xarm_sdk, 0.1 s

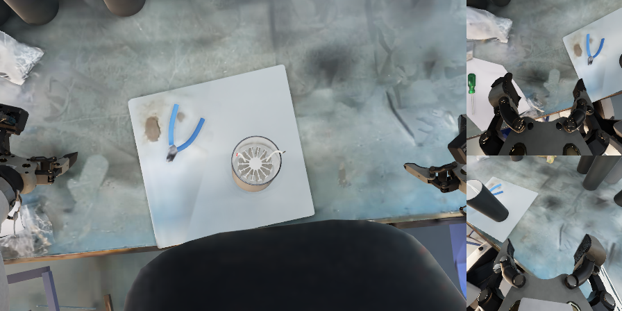R 317 -345 190, 69 50 -52, 57 -82 -2, 121. L 364 337 178, 57 -19 -80, -29 -96 2, 108. Camera 193 12 1015, 15 -1 -99, -9 -100 0
right.set_servo_cartesian([316.6, -344.7, 190.2, -177.6, -58.5, 33.0])
right.set_gripper_position(850)
left.set_servo_cartesian([363.8, 336.5, 178.5, 178.7, -37.0, -16.2])
left.set_gripper_position(761)

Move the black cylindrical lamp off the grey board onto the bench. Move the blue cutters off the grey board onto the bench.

right.set_servo_cartesian([309.2, -327.3, 185.5, -177.2, -58.9, 34.4])
left.set_servo_cartesian([366.9, 313.3, 170.4, 178.2, -34.6, -15.6])
left.set_gripper_position(721)
